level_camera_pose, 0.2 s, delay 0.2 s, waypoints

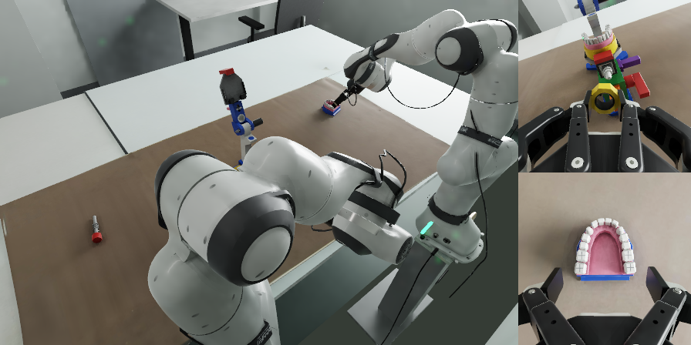R 370 813 1285, -38 87 31, 63 0 78, 87. L 130 722 630, -54 35 76, 84 28 47, 34. Camera 868, 0 70 71, 100 0 0
R592703571462587531563500578087 L533680407446535576584528547034

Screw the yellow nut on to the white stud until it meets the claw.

R592703571462587531563500578088 L531684415442515580580527553000
